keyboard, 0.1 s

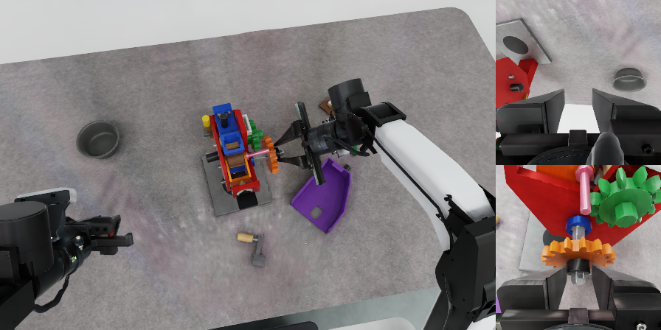R 67 626 291, -75 66 4, -25 -34 91, 28. L -238 540 125, 13 80 58, -99 14 3, 30. Camera 748, 0 92 39, 100 0 0

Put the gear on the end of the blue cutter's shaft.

R> a3 x28
